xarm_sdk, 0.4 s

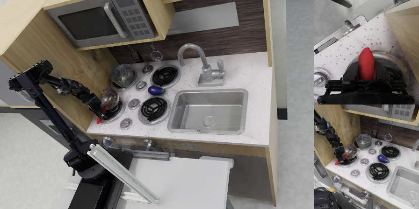R 235 161 40, -3 -2 -100, 53 85 -3, 25. Camera -206 -498 700, 53 46 -72, 26 -89 -37
arm.set_servo_cartesian([234.6, 161.5, 40.2, -178.1, -1.0, 148.1])
arm.set_gripper_position(418)

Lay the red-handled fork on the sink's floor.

arm.set_servo_cartesian([240.4, 95.8, 80.9, -179.6, -0.4, 148.7])
arm.set_gripper_position(275)
